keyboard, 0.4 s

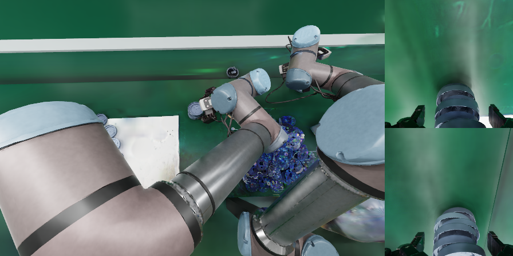R 547 667 432, 55 83 -2, 3 0 100, 88. L 44 670 286, -54 84 5, -9 0 -100, 87. Camera 723, 1 96 29, 100 -1 0

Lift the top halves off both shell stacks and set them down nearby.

R> x28 L> x28
